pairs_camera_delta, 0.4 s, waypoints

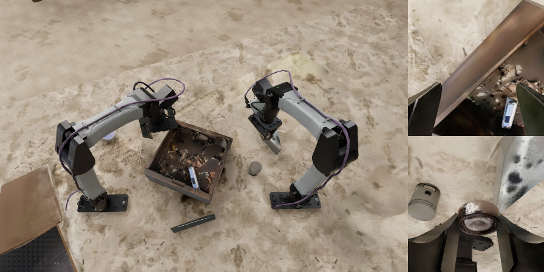R 266 -6 893, 0 44 90, 84 -49 24, 41. L -179 -13 890, -7 22 97, 96 -26 12, 86. Camera 919, -1 -46 -89

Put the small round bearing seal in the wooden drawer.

R: position x=-158 y=+50 z=-42 rotation rx=-1.3 ry=-11.0 rz=-21.6 grip=-19 | L: position x=-99 y=-86 z=+79 rotation rx=+5.9 ry=+1.2 rz=+3.7 grip=+1
